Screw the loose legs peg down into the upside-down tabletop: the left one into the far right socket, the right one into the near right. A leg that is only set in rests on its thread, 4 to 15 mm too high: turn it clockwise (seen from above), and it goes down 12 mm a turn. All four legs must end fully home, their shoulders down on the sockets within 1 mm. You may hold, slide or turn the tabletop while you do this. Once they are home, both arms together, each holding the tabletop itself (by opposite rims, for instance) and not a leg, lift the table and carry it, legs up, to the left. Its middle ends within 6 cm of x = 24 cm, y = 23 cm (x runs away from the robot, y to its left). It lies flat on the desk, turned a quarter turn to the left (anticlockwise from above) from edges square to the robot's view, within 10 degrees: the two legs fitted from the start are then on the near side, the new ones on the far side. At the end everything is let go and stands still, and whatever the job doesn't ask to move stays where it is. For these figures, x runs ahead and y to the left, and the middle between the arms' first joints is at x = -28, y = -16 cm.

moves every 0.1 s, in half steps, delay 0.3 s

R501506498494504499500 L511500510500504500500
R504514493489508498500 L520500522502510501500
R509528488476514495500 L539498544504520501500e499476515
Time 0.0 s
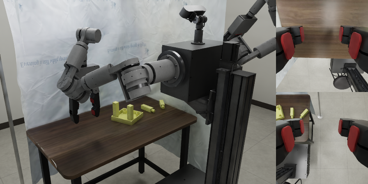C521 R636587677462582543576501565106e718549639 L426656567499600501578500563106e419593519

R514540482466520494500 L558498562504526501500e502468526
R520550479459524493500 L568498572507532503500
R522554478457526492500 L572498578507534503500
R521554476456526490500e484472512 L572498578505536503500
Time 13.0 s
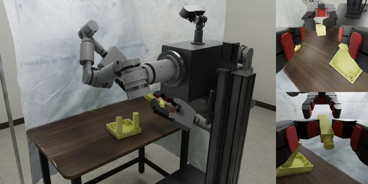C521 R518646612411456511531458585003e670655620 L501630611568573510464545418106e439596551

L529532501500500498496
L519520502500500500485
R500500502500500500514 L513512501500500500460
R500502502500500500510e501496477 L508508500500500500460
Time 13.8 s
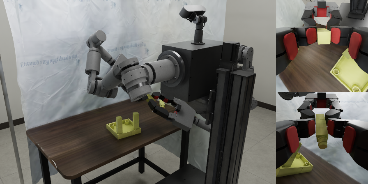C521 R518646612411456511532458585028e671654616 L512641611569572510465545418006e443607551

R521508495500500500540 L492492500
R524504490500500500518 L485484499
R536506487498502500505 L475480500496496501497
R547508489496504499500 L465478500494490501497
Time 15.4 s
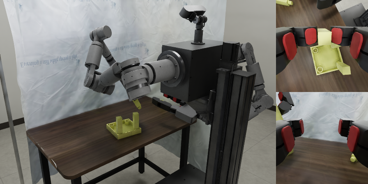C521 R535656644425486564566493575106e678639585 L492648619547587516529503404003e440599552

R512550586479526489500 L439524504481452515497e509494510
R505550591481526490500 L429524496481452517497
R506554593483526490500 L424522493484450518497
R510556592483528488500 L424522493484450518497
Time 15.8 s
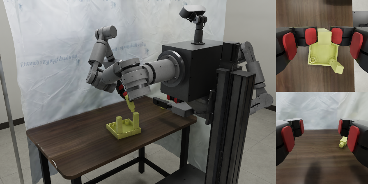C521 R539665659440505580580503560106e669632573 L484653623534593516560491421003e442596555

R512556586481528488500 L424522493483452516497
R513552579481526488500e414510508 L422522494486450518497
R513540556486520491500e447530529 L427520495486452518498
R513528538491514496500 L431520494485456516498
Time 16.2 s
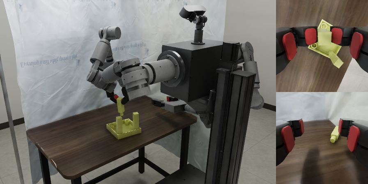C521 R539675678456520588590503544106e653631567 L468658621517598513585492449003e443594556

R511516520495508497500 L450514497490468511498
R511508510e502518518 L467510498494478508498
R510504506e507514513 L485504499497490505498
R512504507
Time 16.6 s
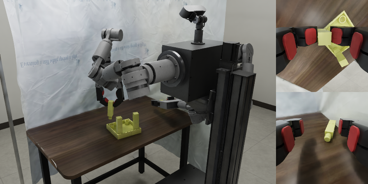C521 R540682688468530590594502533106e641634571 L453662620502600505598499480003e445591559

R512502505
R512502505
R507502504
R504502501
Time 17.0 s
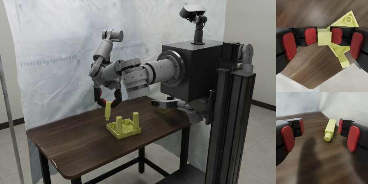C521 R540682688469531590595502532106e641636573 L450663619500600503599501487003e446590560

hold
hold
L510498489501500494498
L520496479501500487498
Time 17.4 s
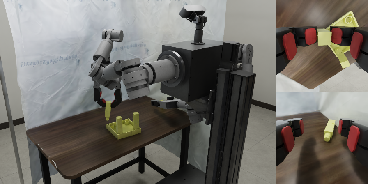C521 R540683688469531590595502532106e641636573 L450663619500600503599501487003e445590559

L523494476501500485498
L521496475501500485498
L513502485500500490498
L505508495
L500512500
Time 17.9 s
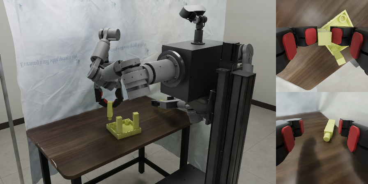C521 R540683688469531590595502532106e641636573 L454662616507600504599493486003e444592557

L500514500
L500514500
L500514500e492504492
L500508500e492500494
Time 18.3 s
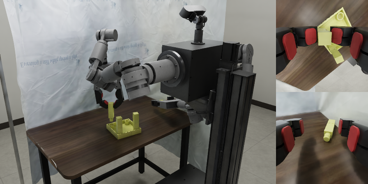C521 R540683688469531590595502532106e641636573 L455663614511599504599490487003e442594556

hold
hold
hold
L503502497
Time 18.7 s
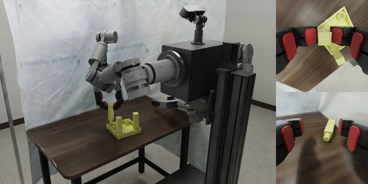C521 R540683688469531590595502532106e641636573 L455666614510599504599490487003e442595555

L503506493
L501512496
L501516498
L500516500
L500514500
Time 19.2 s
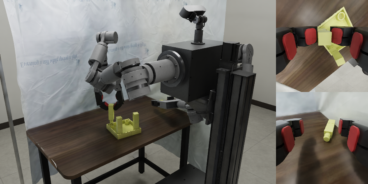C521 R540683688469531590595502532106e641636573 L456666614511599504599490487003e441596555

L500514500
L500512500
L500508500
hold
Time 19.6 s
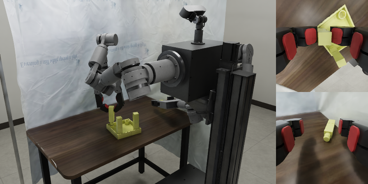C521 R540683688469531590595502532106e641636573 L456669614511599504599490487003e441598554

hold
hold
hold
L500506500
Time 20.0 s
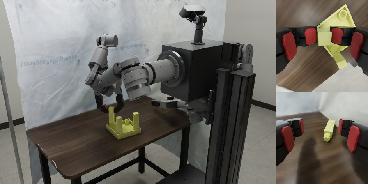C521 R540683688469531590595502532106e641636573 L456671614511599504599490487003e441599554

L500512500
L502510500500524500498
L504504499500548500498
L504500501500578500498
L506500501500602500498
L508500498500610500498
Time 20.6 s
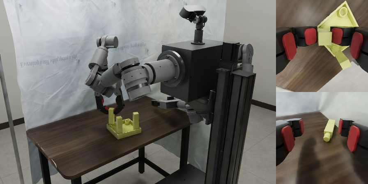C521 R540683688469531590595502532106e641636573 L456673614511599503597490480003e441599553

L508500498500610500498
L507500496500610500498
L507500494500610500498
L504502493500610500498e520500516
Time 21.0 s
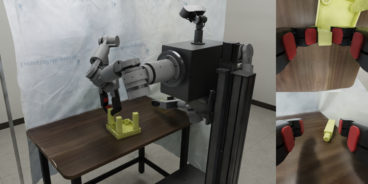C521 R540683688469531590595502532106e641636573 L457673613509599494554490417003e443591557

L503502493500612500498e517512512
L501502494500610502498
L498502492500610502498
L498502492500586500498
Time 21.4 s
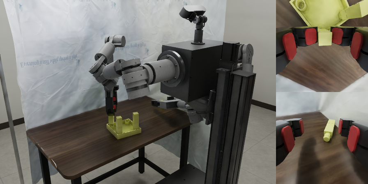C521 R540683688469531590595502532106e641636573 L458673612502599489476490404003e446587561

L499502494500564500498e506526499
L500494498500532500498e514526505
L500488500500508500498
L500486502500500500514
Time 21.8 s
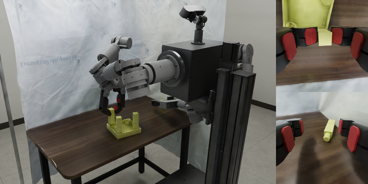C521 R540683688469531590595502532106e641636573 L458673611494599491419490443003e447589561

L500484502500500500510
L500486500500500500523
L500490500500500500508
L500496500500500500540
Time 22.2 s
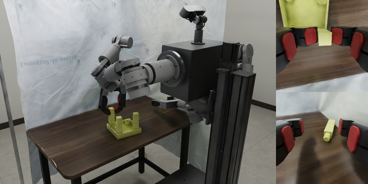C521 R540683688469531590595502532106e641636573 L458671611493599491414490450015e448591562

L500496500500500500540e509506504
L493502504511500493540e478528476
L485508508521498485540
L486508501514454490525
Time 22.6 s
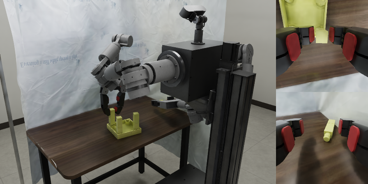C521 R540683688469531590595502532106e641636573 L458669611493599491414489450057e448591561

L493504497503410497506
L500502500500350500500
L500500500500304500500
L502500500500272500500
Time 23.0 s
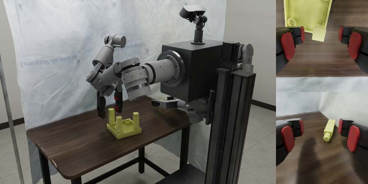C521 R540683688469531590595502532106e641636573 L455670612499600500428499431106e444597556

L501500498500248500500
L501502498500224500500e534520513
L501502498500202498500e534516513
L501500498502176500500
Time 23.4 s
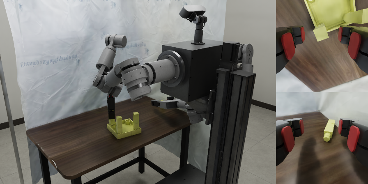C521 R540683688469531590595502532106e641636573 L456670612499600501526501403106e450602559

L501502498502150500500e561522523
L503502495501130498500
L503502495501108498500e565512522
L504502493500136498500e540506513
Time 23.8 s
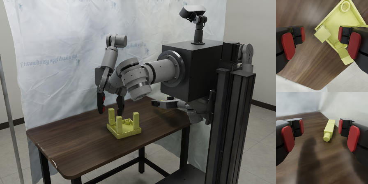C521 R540683688469531590595502532106e641636573 L456670613499600501599501485106e458606562

L503502493500162498500e520502506
L503502495500228498500
L501502496500292498500
L501502498500354498500
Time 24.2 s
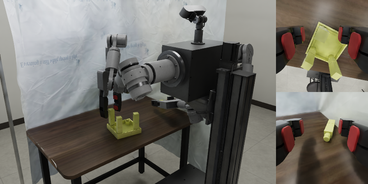C521 R540683688469531590595502532106e641636573 L456670613499600501550499587106e466608565

L501500498500416500500
L500500500500480500500
hold
hold
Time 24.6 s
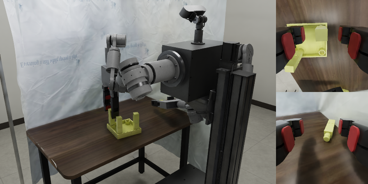C521 R540683688469531590595502532106e641636573 L456670612499600501453499588106e467608566

hold
hold
L502494501500496500460
L503486503500494500460
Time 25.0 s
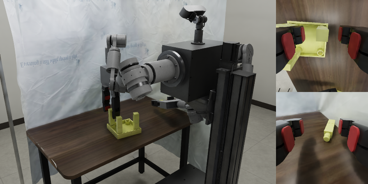C521 R540683688469531590595502532106e641636573 L456670612499600500450499586106e467608566

L501490504500496500480
L500498502500500500466e473494492
L500502500500528500500e456492486
L500502498500554500500
L500500500500590500505
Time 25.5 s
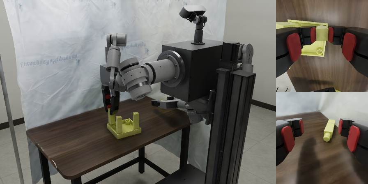C521 R540683688469531590595502532106e641636573 L457669612500600500448500585034e466606566

L500500500500618500500e432472475
L500502500500628500500e423462471
L500502498498628500500
L500500498500626500500
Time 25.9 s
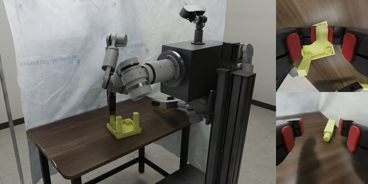C521 R540683688469531590595502532106e641636573 L457669612499600500496500600034e458604563

L500500500500626500500
L500502500500626500500e467470483
L500502502500626500500e474474486
L498500499500628500500
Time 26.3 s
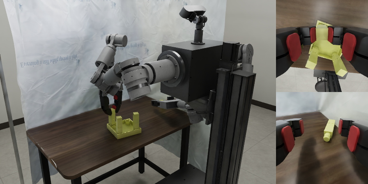C521 R540683688469531590595502532106e641636573 L457670612500600500579500561034e446598558

L500500500500628500500
L500502500500626500500
L500502500500626500500e502504500
L500502500500626500500e505510503
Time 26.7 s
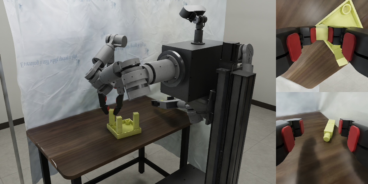C521 R540683688469531590595502532106e641636573 L456670612500600500596500471034e441593556

L500502500500626500500
L500502500500626500500
L500500500500626500500e502502500
L500500500500626500500e507510503
